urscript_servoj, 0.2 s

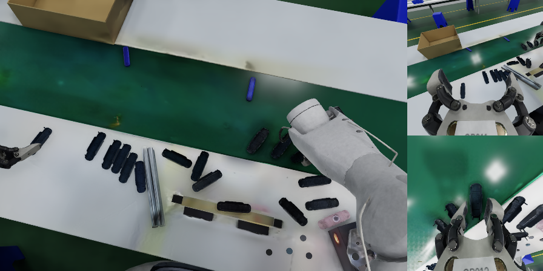R joints 17 -80 -66 -68 121 47 1, 536 -220 16, 16 -18 -97, -75 -66 0, 39. L joints 108 -73 -145 -119 18 -50 -66, 357 440 249, 89 -37 -26, -39 -92 -1, 126. Camera 135 -21 975, 37 9 -92, 23 -97 0
servoj([0.3020, -1.4007, -1.1507, -1.1953, 2.1177, 0.8210, 0.0140]) # right
rq_move(177) # right
servoj([1.8924, -1.2671, -2.5372, -2.0736, 0.3080, -0.8726, -1.1499]) # left
rq_move(0) # left

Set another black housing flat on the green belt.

servoj([0.3745, -1.4304, -1.2018, -1.2258, 2.1407, 0.8230, 0.0450]) # right
rq_move(176) # right
